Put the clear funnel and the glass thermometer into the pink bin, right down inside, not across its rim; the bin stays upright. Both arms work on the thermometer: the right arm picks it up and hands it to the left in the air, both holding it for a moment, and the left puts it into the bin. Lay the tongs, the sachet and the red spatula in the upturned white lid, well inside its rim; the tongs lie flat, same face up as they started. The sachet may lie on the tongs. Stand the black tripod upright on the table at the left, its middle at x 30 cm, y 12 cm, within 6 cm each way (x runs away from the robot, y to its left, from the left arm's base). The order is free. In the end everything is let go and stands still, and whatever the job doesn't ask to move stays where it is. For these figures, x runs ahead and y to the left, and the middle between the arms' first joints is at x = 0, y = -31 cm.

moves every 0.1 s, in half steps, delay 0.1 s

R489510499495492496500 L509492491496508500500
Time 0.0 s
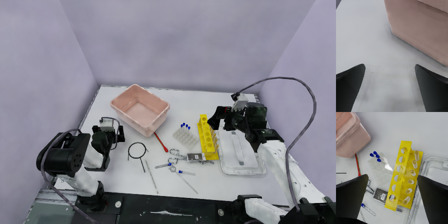C551 R558657364460548578591529529092 L427697376497524597600503503092

R478522496492484494500 L518484482489514499500
R456542490483466485500 L533464463480528499491
R434550484479452479500 L547450449475540501491
R416552475479438474493 L556452434462552506486
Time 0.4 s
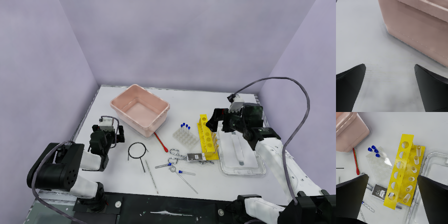C551 R556664363457556571590528532092 L429692373503526596600502496088

R411548468480432473493 L564464427451560510492
R411550459482428469492 L569476416440564513487
R413552454481428466500 L571486403435566515492
R416554449482428463495 L570484396435568520487
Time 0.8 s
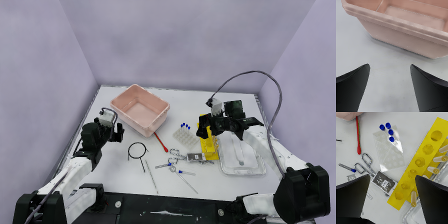C551 R543674358448571547580522555084 L438678367525538589596504472073

R420554446485428462500 L569472393439568522492
R433552446487432458494 L571460394447570523487
R447550448490434455500 L572452397450570525492
R471544450494434453494 L568460404455566525489
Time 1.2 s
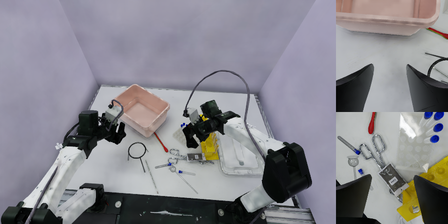C551 R530684350450584520560516578079 L447670357543560568583503445058

R489538453497434452500 L562466412461560526494
R529526458499434451494 L545492433470546521494
R560516462502434450500 L532514451478532514500
R588508469504438451495 L514518471487516509500
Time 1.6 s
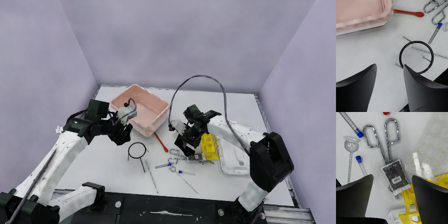C551 R528692343466594504535508593072 L457666347551575543564500424049

R602506472505438452500 L505508485493508505500
R582516477505452462500 L502500492498506504500
R564528477502464472500 L501498494
R538514485502478483500 L500498496
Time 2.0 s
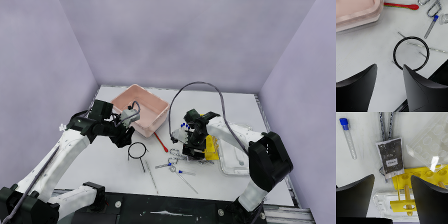C551 R539695340485599500512502599069 L458668345551577538562498421049

R520500494503486493500 L500496496
R506488501505492498500 L500496496
R504488500503494499500 L501496498
R503488499 L502494501
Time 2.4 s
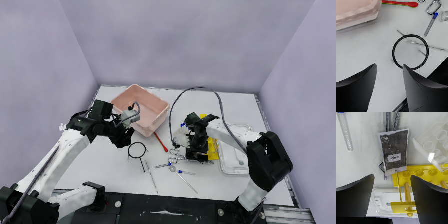C551 R543697339491600499505502600069 L458668344550578537561498420049

R504488497 L503492504
R504488497 L503492504
R502488496 L501494503
R502492496
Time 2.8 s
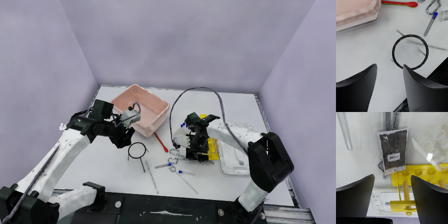C551 R543697340491600500504501600069 L458668344550578537560499420049

R503496495
hold
hold
hold
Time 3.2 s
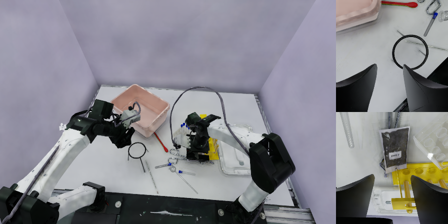C551 R543696339491600499503501600069 L458668344550578537560499420049

hold
R498500504
R498500504
R498500504
R498500504
R498500504
R498500504
R496514505502496501500 L510518503
R493528505500492500500 L517538506
R490542506501490498500 L526564510
R491554505499488497500 L528588511
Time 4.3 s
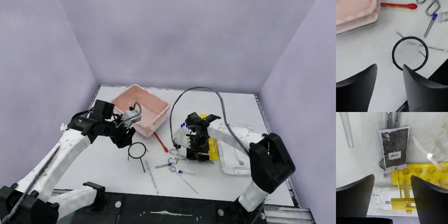C551 R543696339490600500502500600069 L459669345551578537559500419049

R495562497495490496500 L525582517
R496562494495490496500 L520570523500492500500
R497554492495494496500 L517552526503492499500
R496548494497494496500 L514546522503492499500
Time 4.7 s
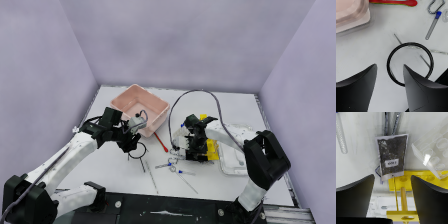C551 R542701340491600500499500600069 L463680345551579535558499418049

R497546492497496496500 L509534513501494498500
R498548490 L505526509498494499500
R499548488495496497500 L500520504498494499500
R501548489495498497500 L500520500497494501500
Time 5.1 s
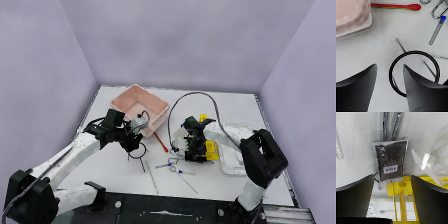C551 R541705341491600500498500600069 L464682348552577537558500419049

R501542489 L498520499496494500500
R502534487 L497522496495494502500
R502532487 L497520496495496502460
R502532487 L499514497497498501460
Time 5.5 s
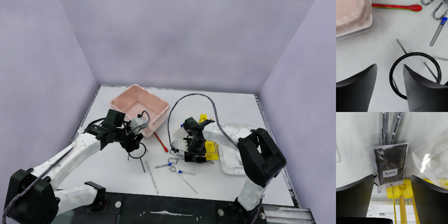C551 R541706341491600500498500600069 L464683348551577537559500420043

R502532487 L500506500500500500463
R502532487 L500500500500500500490
R502530487 L499500497500500500492
R503530488 L499500497500500500492
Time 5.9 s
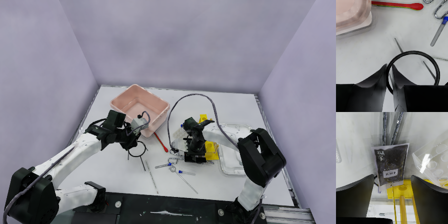C551 R541707341491600500497500600069 L464685348551578537560499420010

R505526489 L499500497500500500492
R505522489
R500502496
R500504496
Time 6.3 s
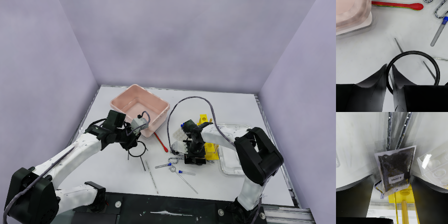C551 R541710340492600499497501600068 L464685348551578537560499420009

R500504496
R500504496 L499486497505500498492
R500502496 L499472497511500496492
R500504496 L499452497519500493492
R500504496 L502432501525500490492
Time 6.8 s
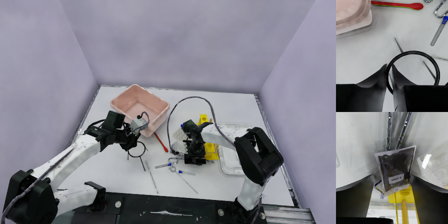C551 R541710340492600499497501600068 L464684347551577539560501420009

R500504496 L502434501525502490492
R500504496 L502444501520502492492
R500502496 L502466501512502494492
R500502496 L502480501505502498492
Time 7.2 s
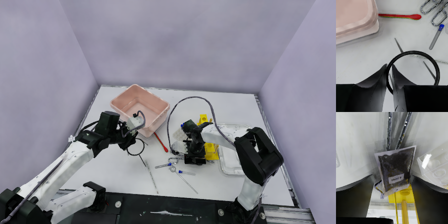C551 R541710340492600499497501600068 L464675347554569548561508421009

R500504496 L504486502
R500504496 L504488502
R500502496 L503486504
R500502496 L503486504
R500504496 L503486504
R500504496 L502486505
R500504496 L502486505
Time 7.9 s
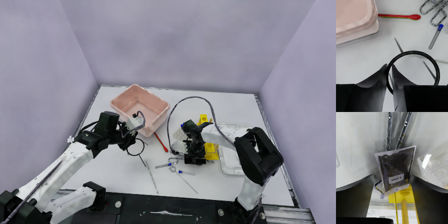C551 R541710340492600499497501600068 L464675347554569548560508421009

R500502496 L502486505
R500502496 L504486506
R500504496 L502488505
R500504496 L503492504
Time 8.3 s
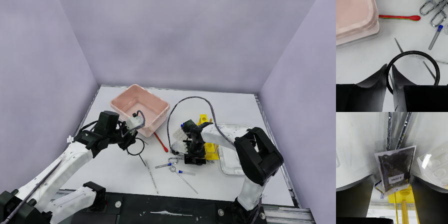C551 R541710340492600499497501600068 L464674347554569548560508421009

R500504496
R500502496
R500502496
R497502496497498501491 L478494505498496499492
R494502495497498501491 L457486511498490499492
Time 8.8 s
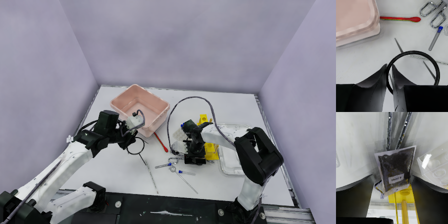C551 R541710340492600499497501600066 L464673347555568549560508420009

R493502492496498500485 L415476524496482500492
R491500487493498501491 L382470532492476503492
R489500486493496501486 L361474540488474503492
R486500487491498500491 L357486540483474503492
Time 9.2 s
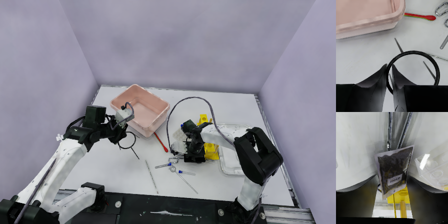C551 R541710341493600500496499600052 L450668353548568556570509429009

R488500488493498501493 L360504542480478499492
R490500489493498501500 L362514542479478499492
R491500487492498503500 L363518545482478496492
R491500487492498503500 L364520548482478496492
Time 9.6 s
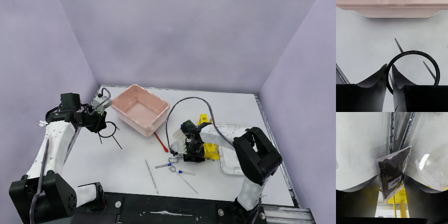C551 R541710341494600500495499600045 L425666363536573559582506443009

R491500487492500503500 L365536535485476495492
R491500487492500503500 L366548525485476495492
R491500487492500503500 L400568505487480494492
R490500489492498503500 L428576498492486494492
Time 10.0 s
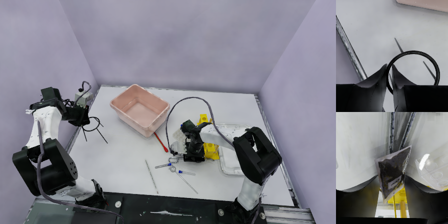C551 R541710341494600500495500600044 L402670370527577558590501457009

R493500488494498504500 L468568498495494496492
R493500488494500504500 L489566495
R492500489494500504500 L502566492496502494492
R492500489494500504500 L504566491496502494492
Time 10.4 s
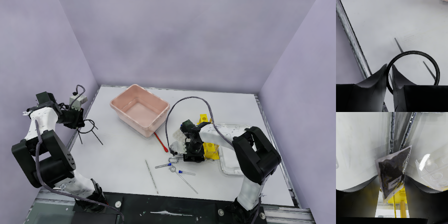C551 R541710341494600499495500600044 L395677370524578558592501461009

R492500489494500504500 L504552491496500494492
R494500490496500505500 L505540489496500494492
R494500490 L505530489496500494492
R495500491 L506526487496500494492
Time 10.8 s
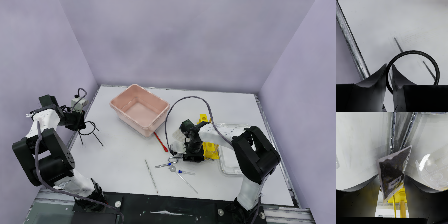C551 R540710340494600499495501600044 L395681371524578558592502460009

R495500491 L509528486495500491540
R495500491 L510528485495500491540
R495500491 L507526486495500493535
R495500491 L505520489495498496500
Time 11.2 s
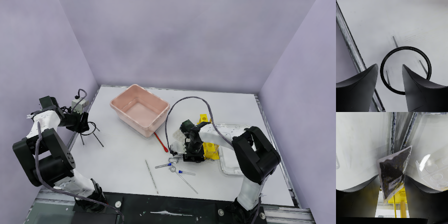C551 R540710340494600499495501600044 L395683370525577559592501460047

R495500491 L503512495
R495500491 L502506496
R495500491
R495500491
